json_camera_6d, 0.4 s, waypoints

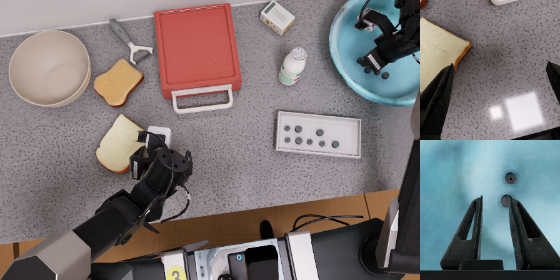R 391 -199 984, -18 6 98, 76 -62 18, 24. L -96 29 857, 7 -46 89, 99 11 -2, 94. Camera 987, 0 -22 -98
{"right": {"position": [0.391, -0.199, 0.984], "rotation": [-0.624, -0.779, -0.063, 0.761, -0.624, 0.178], "gripper": 0.024}, "left": {"position": [-0.096, 0.029, 0.857], "rotation": [0.084, -0.883, -0.462, 0.994, 0.107, -0.024], "gripper": 0.094}}

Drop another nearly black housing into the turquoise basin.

{"right": {"position": [0.382, -0.202, 0.951], "rotation": [-0.626, -0.775, -0.081, 0.760, -0.631, 0.157], "gripper": 0.026}, "left": {"position": [-0.095, 0.029, 0.857], "rotation": [0.080, -0.883, -0.463, 0.995, 0.099, -0.018], "gripper": 0.095}}
